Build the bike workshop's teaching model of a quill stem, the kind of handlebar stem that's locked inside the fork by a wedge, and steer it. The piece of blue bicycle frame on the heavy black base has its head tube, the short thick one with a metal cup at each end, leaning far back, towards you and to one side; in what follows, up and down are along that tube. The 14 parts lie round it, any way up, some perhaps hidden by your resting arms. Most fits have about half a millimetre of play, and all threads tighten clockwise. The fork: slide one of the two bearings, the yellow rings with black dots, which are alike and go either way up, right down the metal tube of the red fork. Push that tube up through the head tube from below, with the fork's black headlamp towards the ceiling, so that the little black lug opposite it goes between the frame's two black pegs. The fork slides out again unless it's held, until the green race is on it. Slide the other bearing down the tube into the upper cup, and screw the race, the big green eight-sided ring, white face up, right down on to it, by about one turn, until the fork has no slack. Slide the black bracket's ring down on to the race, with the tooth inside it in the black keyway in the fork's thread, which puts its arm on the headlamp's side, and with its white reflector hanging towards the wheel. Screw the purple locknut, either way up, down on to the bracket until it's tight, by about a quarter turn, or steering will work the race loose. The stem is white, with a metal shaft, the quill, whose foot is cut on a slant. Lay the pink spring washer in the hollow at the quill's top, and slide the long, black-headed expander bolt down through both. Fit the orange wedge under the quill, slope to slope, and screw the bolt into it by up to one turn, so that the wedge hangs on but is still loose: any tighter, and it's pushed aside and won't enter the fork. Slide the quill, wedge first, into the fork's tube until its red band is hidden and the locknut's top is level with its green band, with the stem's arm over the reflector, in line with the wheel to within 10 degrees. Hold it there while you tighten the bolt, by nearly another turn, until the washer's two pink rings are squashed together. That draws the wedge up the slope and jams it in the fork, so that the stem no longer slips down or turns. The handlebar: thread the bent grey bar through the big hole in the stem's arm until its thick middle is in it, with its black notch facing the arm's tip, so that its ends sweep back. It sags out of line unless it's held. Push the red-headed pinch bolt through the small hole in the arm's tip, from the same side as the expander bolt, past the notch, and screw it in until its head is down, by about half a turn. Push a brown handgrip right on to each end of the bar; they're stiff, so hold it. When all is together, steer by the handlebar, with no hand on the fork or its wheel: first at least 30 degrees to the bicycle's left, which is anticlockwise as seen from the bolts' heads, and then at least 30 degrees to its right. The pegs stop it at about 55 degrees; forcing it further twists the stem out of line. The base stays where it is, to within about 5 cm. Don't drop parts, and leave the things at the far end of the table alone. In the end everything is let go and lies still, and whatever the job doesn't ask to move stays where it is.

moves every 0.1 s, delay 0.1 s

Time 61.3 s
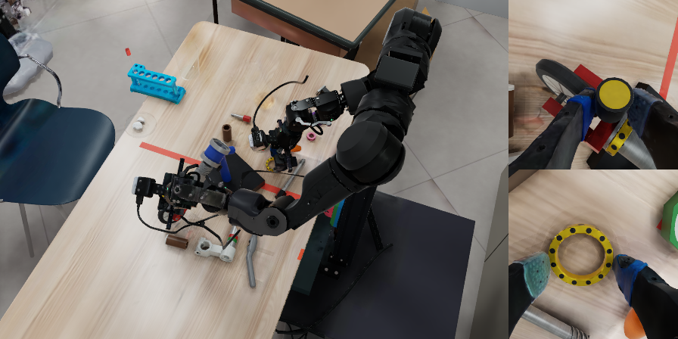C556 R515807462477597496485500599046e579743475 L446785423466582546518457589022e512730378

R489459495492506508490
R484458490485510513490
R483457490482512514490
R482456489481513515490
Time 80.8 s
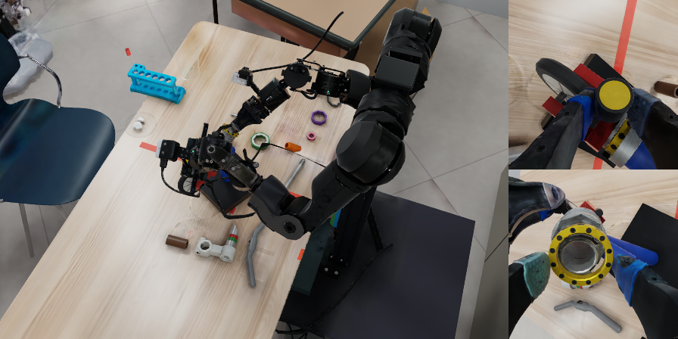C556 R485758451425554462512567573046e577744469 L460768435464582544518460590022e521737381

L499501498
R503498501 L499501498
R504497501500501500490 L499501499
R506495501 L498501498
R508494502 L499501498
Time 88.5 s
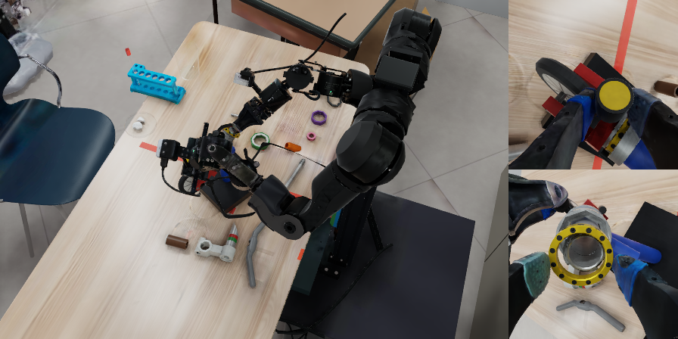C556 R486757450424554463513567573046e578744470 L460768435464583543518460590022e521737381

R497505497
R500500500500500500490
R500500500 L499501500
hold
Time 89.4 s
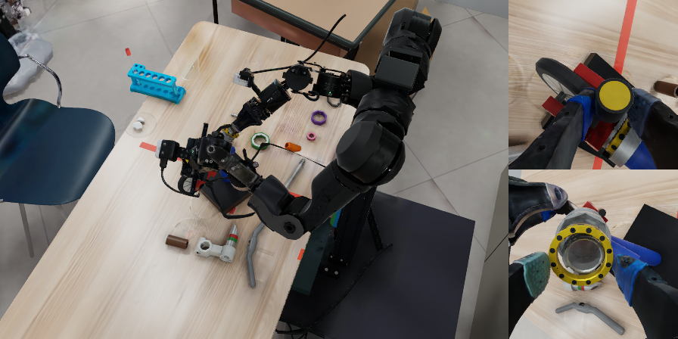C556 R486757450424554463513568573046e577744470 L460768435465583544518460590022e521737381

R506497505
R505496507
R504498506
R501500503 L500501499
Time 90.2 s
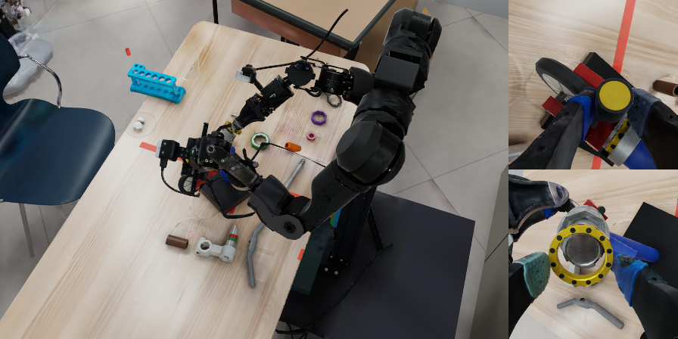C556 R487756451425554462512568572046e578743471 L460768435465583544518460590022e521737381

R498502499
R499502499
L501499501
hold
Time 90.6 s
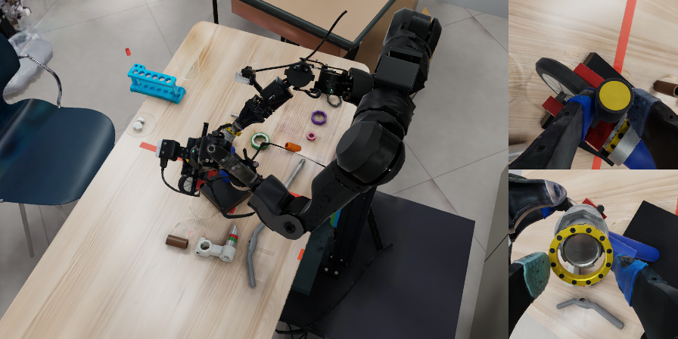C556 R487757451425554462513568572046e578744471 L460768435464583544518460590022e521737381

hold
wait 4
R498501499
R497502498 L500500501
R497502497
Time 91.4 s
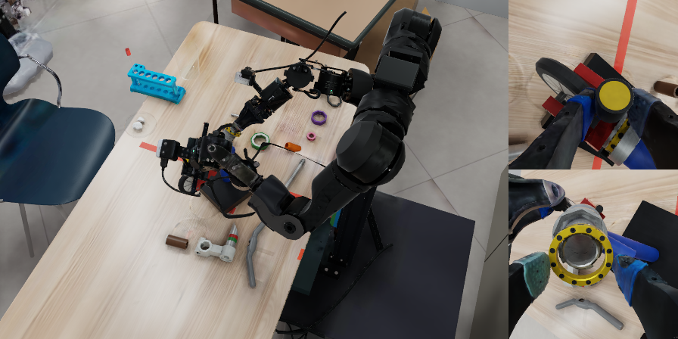C556 R486758450425554462513568572046e578744471 L460768435464583543517460590022e521737381

R497502497 L500500500
R497503497
R498504497
R497504497 L499501500
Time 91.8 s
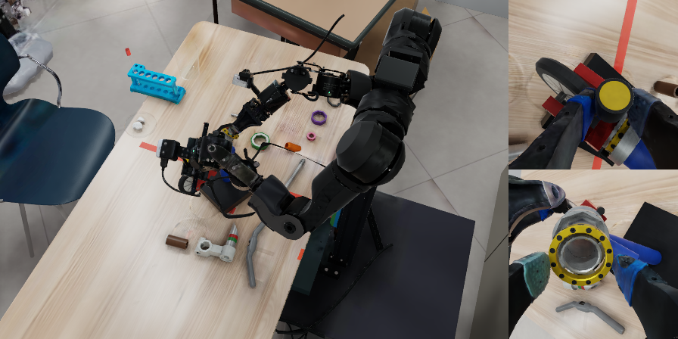C556 R485758450425554463513568572046e577744470 L460768435464583543517460590022e521737381

R496505496
R497503497e498499506
R498503497e498499506
R497504497
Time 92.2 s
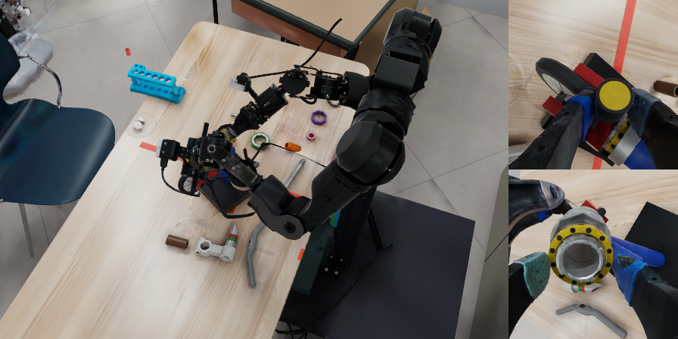C556 R484760448425554463513568572046e576744470 L460768435464582544518460590022e521737381

R498504498
R498504498 L500500500
R497505497
R498504497
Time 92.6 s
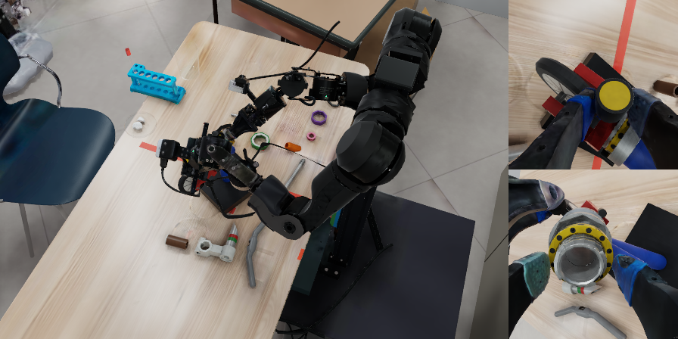C556 R483761447424554462513568572046e575744470 L460768435464583544518460590022e521737381

R498504497 L500499500
R497505497e496499505
R498504497e497498506
R500502499 L500499500
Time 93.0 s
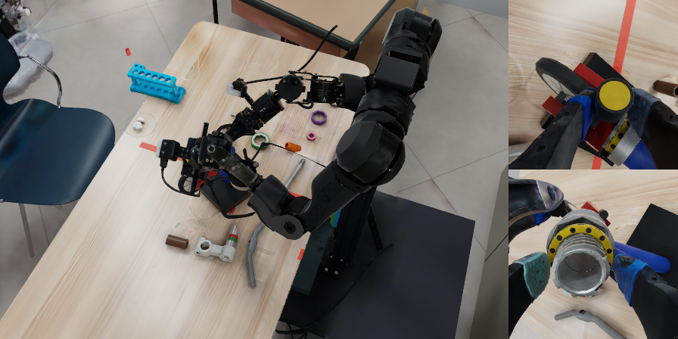C556 R481762446424554463513568572046e574743470 L460768435464583544518460590022e521737381

hold
L500499501
hold
L501499501
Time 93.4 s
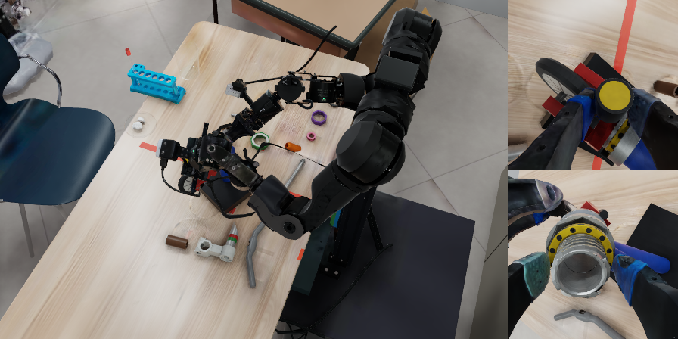C556 R481763446424554463513568572046e574743471 L460768435464583544518460590022e521737381

R500500500500500500520
R500500500500500500520
R500500499500500500516 L500500500
R500500501
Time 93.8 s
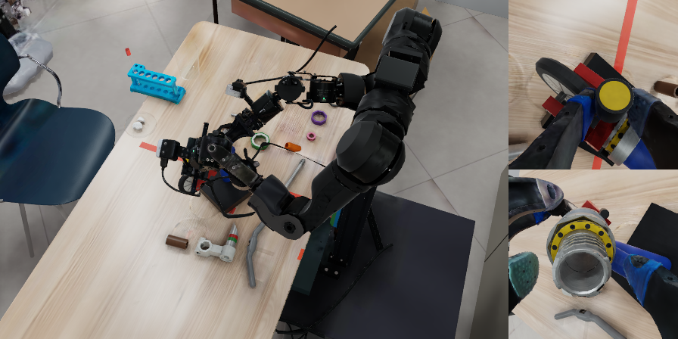C556 R481763446425554462513568572064e574743471 L460768435464583543517460590022e521737381

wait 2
L500501500
R510494505
R519487510 L500501500
R527490518505496496500 L500501499
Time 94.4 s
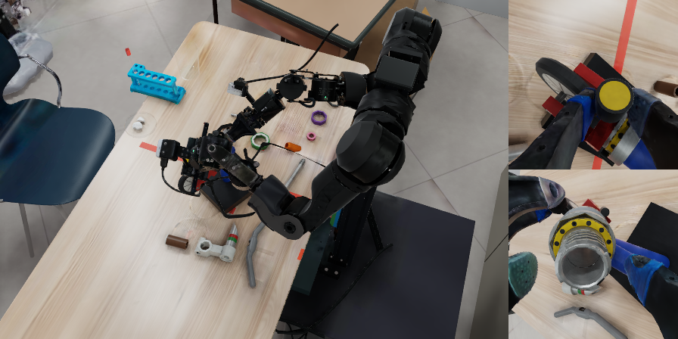C556 R485760448425554462512568572064e576742474 L460768435464583544518460590022e521737381

R530496523509492492500 L499501499
R524510528513490488505
R518522527516487486505 L499502499
R512531527518486484500 L499501499
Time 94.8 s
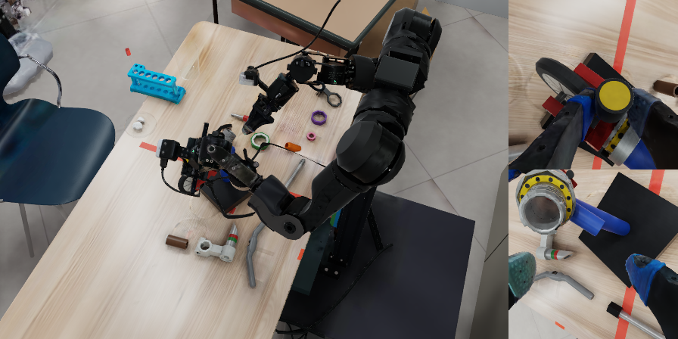C556 R496764458441572463510552584068e578739483 L460768435464582544518460590022e521737381

R511538525519485482500
R508539524518486482500
R507540524517486482500
R508540524518486482506
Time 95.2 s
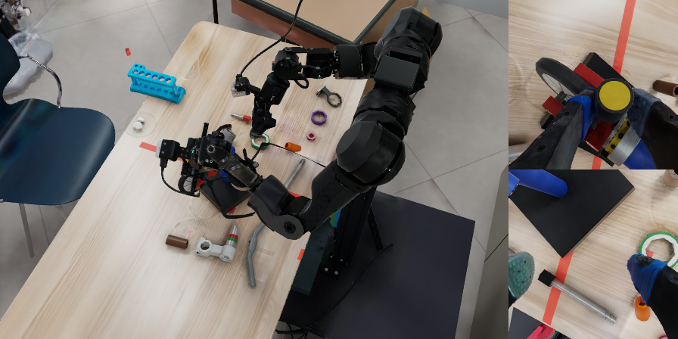C556 R500780468469592475501526596068e569735489 L460768435465582544518460590022e521737381

R508540524518486482506 L500500499
R510540525518485481500
R512540529519485480500 L500500500
R508523517511492488500 L500499500
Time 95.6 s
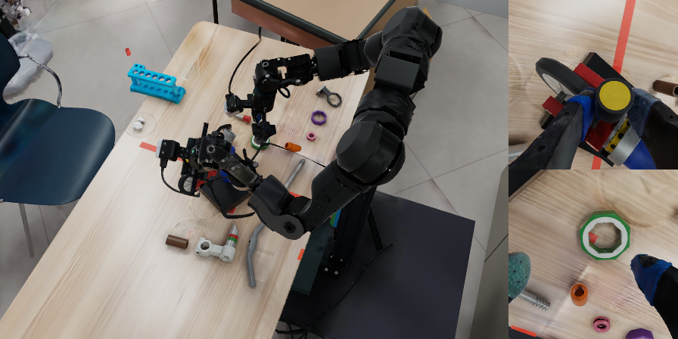C556 R503795478494600495485504599073e560733488 L460768435465582544518460590022e521737381

R503506505503498496500
L501499500
L501499501
hold
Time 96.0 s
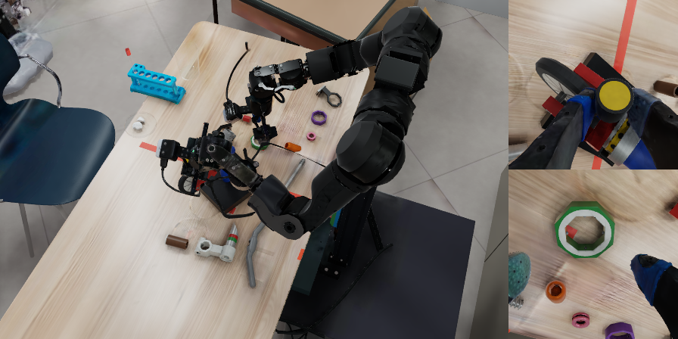C556 R505798481501600501481499598073e556732486 L460768435464583543518460590022e521737381

hold
R500508499
R500515500
R501517500
R500511500
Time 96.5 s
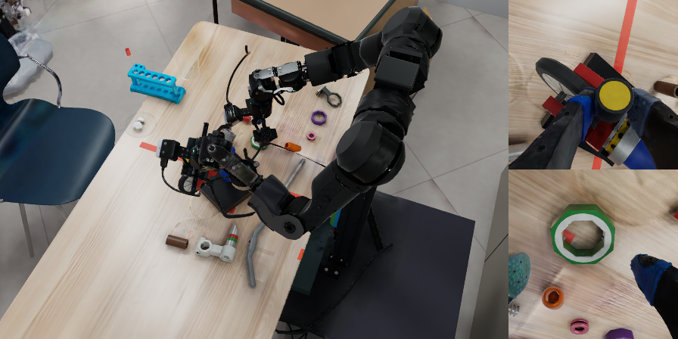C556 R505802481501600501481500598073e555732485 L460768435464583543517460590022e521737381

R500508500 L500500500
R499508499
R499508499
R499508499
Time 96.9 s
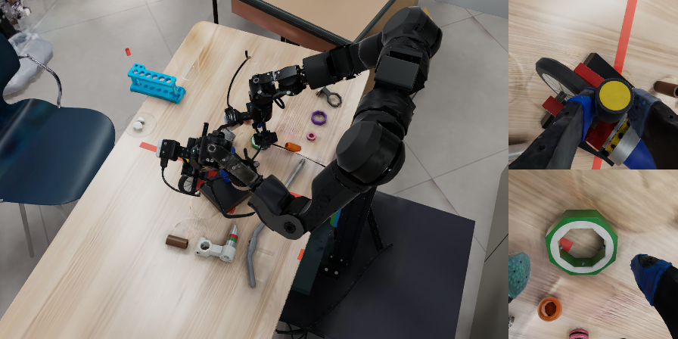C556 R505806481502600501481500598073e554732484 L460768435464583543517460590022e521737381

R499505499 L499501500
R499504499
R499506499
R499504499
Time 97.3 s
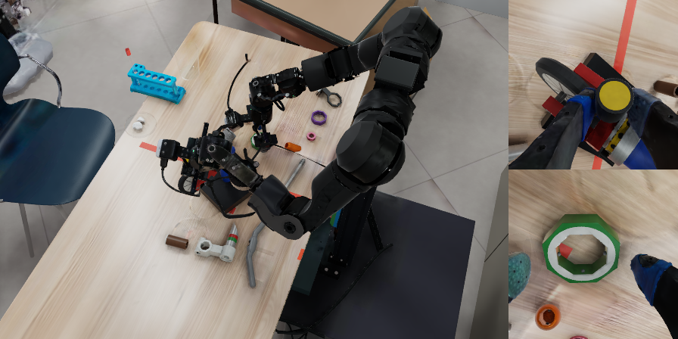C556 R505808481502600501481500598073e553732483 L460768435464583544518460590022e521737381

R499502499
R498500499499500500460
R498500499499499500460
R498500500500500501460
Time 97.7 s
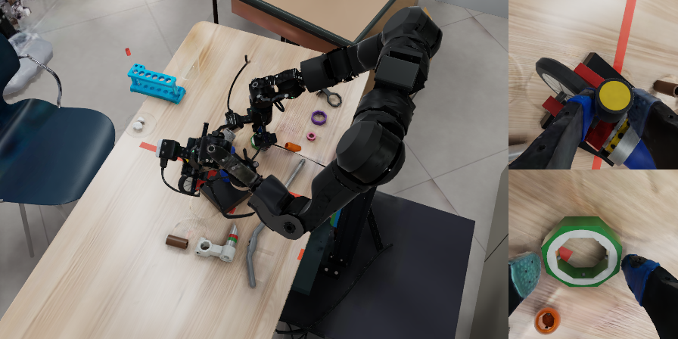C556 R506809481502600500481500598056e553732482 L460768435465583544518460590022e521737381

R498500499500500501460
R499500499500500500460 L501500499
R500500499500500500460
L500500500
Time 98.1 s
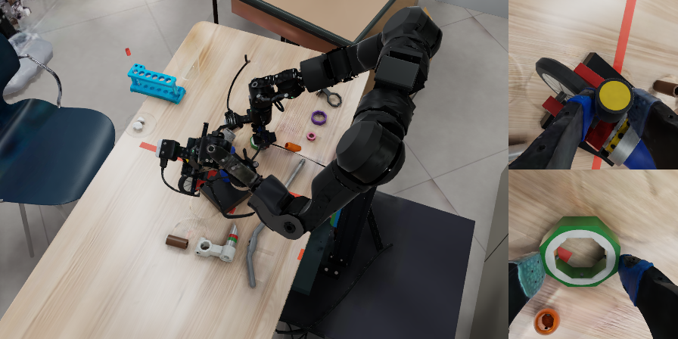C556 R505809481502600500481500598052e553732482 L460768435465583544518460590022e521737381

hold
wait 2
R500483500500499500490 L500499500
R499467500501498501490
R496465497504488506490
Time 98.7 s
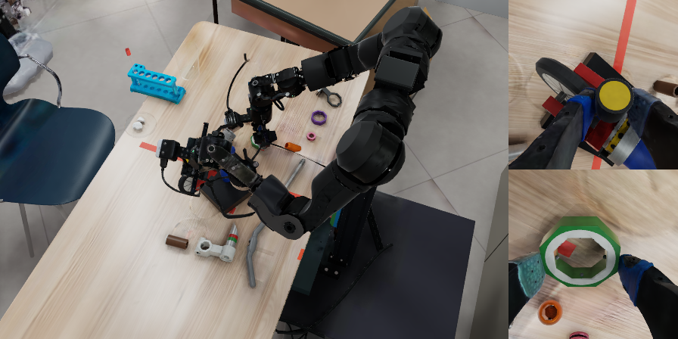C556 R505802481502600502479499598052e555732484 L460768435464583544518460590022e521737381

R494469494507479509490
R497475490509474509490
R498476490509473509490
R498477490509473509490
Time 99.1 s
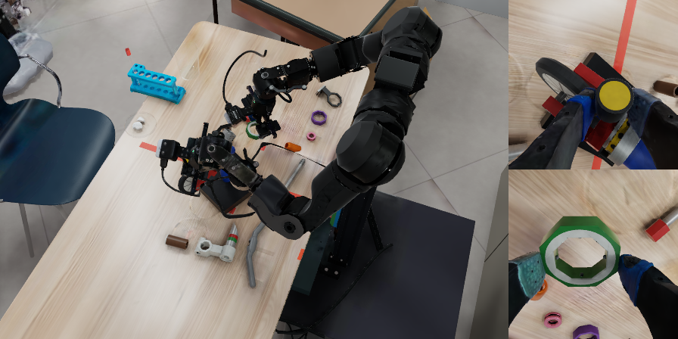C556 R502790479485598511450483585052e560731491 L460768435464583544518460590022e521737381

R497477491510473509490
R497478490510473509490
R496478489509472509490
R495478489509472509490
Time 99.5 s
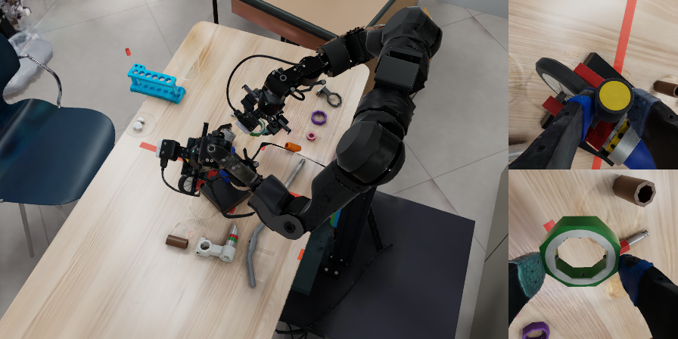C556 R501782475468593515425465556052e563728495 L460768435464583544518460590022e521737381

R494478490510473509490
R495479489509473509490
R495479489509473509490
R495480490510473509490
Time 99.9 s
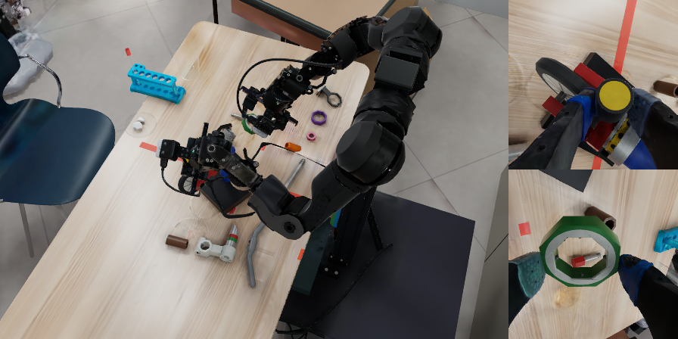C556 R498773471450586512416449518052e565724500 L460768435464583544518460590022e521737381

R495481489509473509490
R496482490509473508490
R496482491510473508490 L500500500
R496483491510473508490
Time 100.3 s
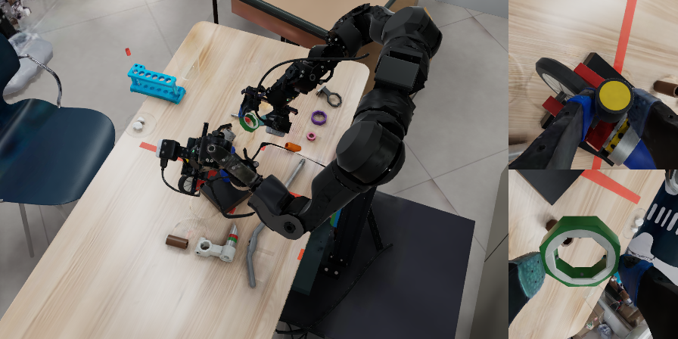C556 R495765466437577499425438478052e566718504 L460768435464583544518460590022e521737381

R497484491509474508490
R497484492509474508490 L500501500
R497485492509474508490e506490506
R496485492509474508490e506492505
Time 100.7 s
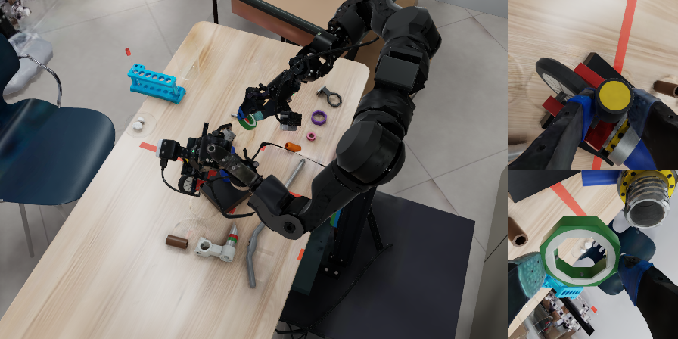C556 R493759462431571485445435447052e567712508 L460768435464583544518460590022e521737381

R496486492509474508490 L500501499
R495486494509474509490
R495487497509475509490
R496490498509475508490e502497501
